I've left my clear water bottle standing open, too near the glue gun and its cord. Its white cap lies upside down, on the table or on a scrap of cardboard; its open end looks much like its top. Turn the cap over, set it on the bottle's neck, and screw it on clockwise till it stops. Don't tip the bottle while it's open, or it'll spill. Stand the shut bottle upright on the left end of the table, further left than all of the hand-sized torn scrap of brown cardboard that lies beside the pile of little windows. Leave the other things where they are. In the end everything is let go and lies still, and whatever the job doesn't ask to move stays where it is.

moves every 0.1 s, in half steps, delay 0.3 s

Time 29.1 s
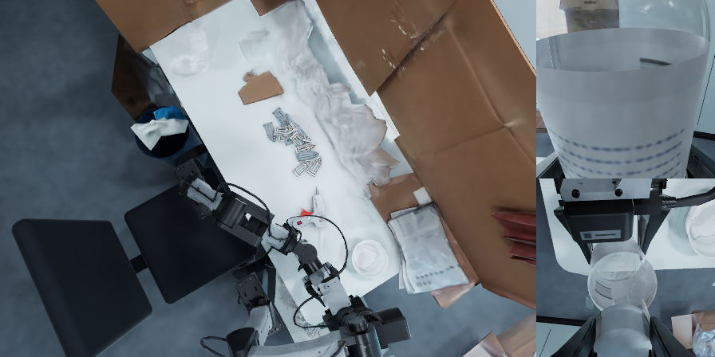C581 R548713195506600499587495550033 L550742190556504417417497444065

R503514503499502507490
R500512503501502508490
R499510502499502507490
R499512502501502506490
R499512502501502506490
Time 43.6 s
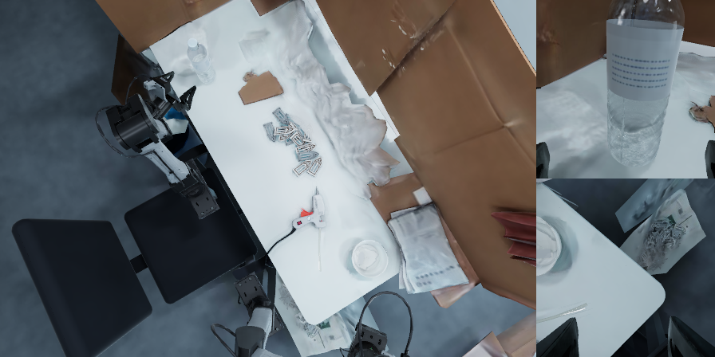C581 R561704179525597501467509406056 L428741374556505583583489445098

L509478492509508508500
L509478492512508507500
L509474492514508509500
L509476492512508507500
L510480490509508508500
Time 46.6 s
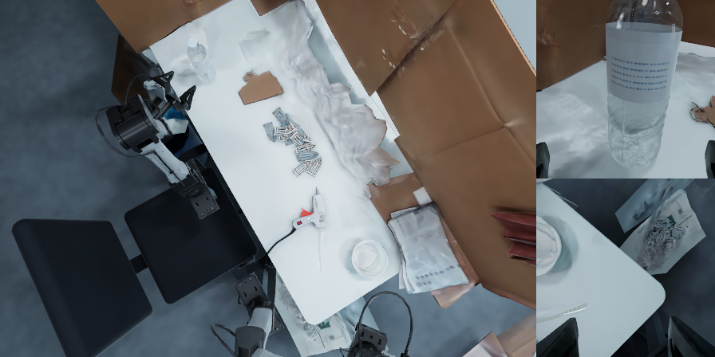C581 R561704179525597501467509406056 L428740374556504583583491444098

L509478492512508507500
L509476492512508507500
L509476492512508507500
L509480492509508508500
L509480492509508508500
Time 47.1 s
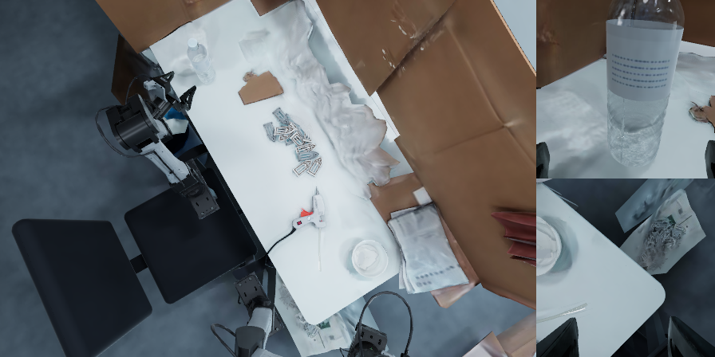C581 R561704179525597501467509406056 L428741374556504583583490445098

L509480492509508508500
L509476492512508507500
L509476492512508507500
L509476492512508507500
L509478492509508508500
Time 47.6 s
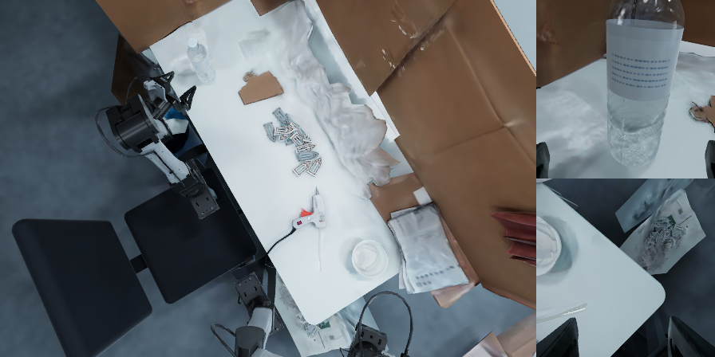C581 R561704179525597501467509406056 L428741374556505583583489445098

L509478492509508508500
L509476492512508507500
L509474492514508509500
L509476492512508507500
L509478492509508508500
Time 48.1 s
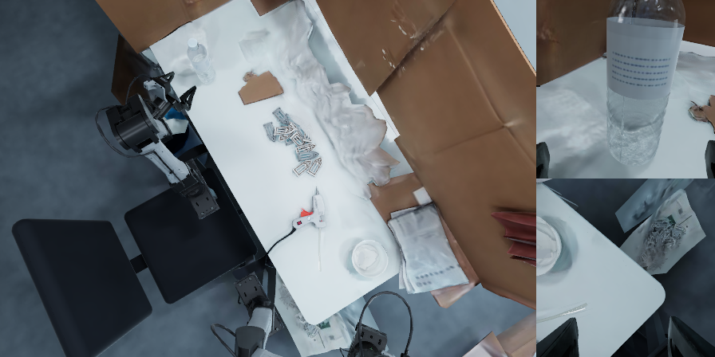C581 R561704179525597501467509406056 L428741374556505583583489445098

L509478492509508508500
L509476492512508507500
L509472492514508509500
L509474492514508509500
L509478492512508507500
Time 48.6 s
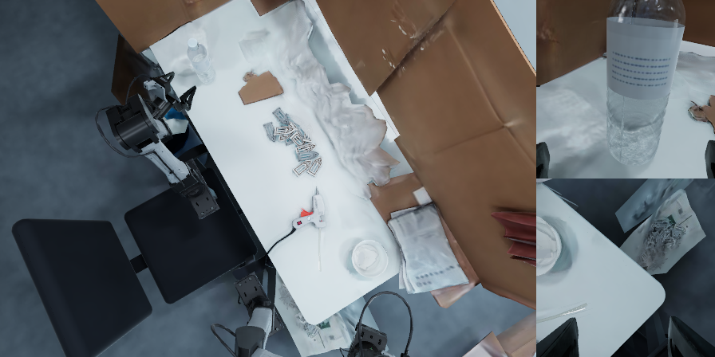C581 R561704179525597501467509406056 L428741374556505583583489445098

L509478492511508506500
L509480492509508508500
L510482490508508506500
L509480492509508508500
L509478492512508507500
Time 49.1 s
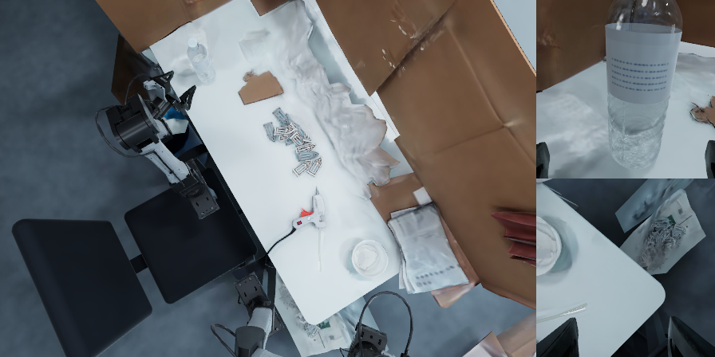C581 R561704179525597501467509406056 L428741374556504583583490445098

L509476492512508507500
L509478492512508507500
L509480492509508508500
L509480492508508506500
L509480492509508508500
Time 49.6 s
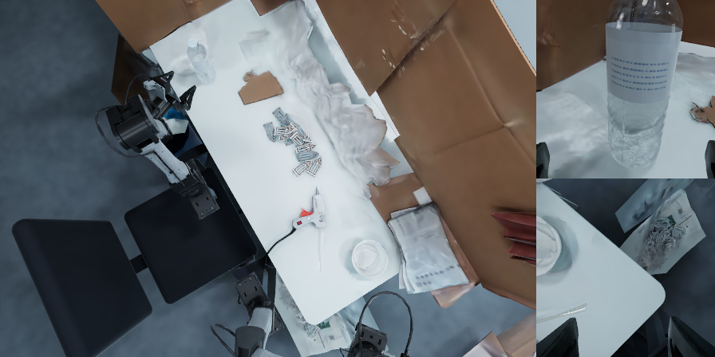C581 R561704179525597501467509406056 L428741374556504583583490445098

L509476492512508507500
L509474492514508509500
L509476492512508507500
L509478492511508506500
L509478492511508509500
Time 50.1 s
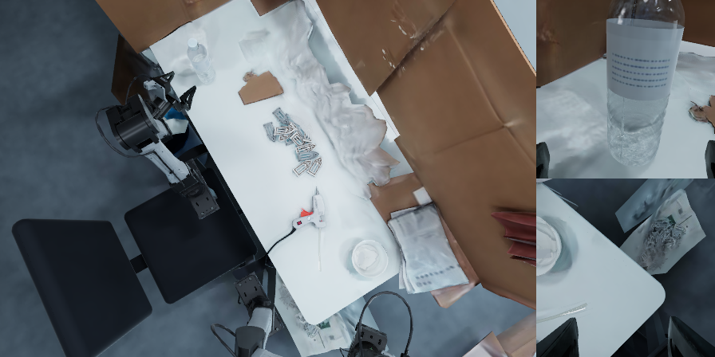C581 R561704179525597501467509406056 L428741374556505583583490445098

L509478492509508508500
L509478492511508506500
L509474492514508509500
L509476492512508507500
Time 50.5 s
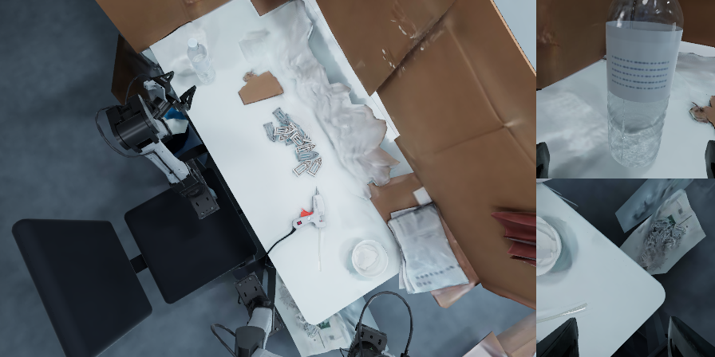C581 R561704179525597501467509406056 L428741374556504583583490445098

done
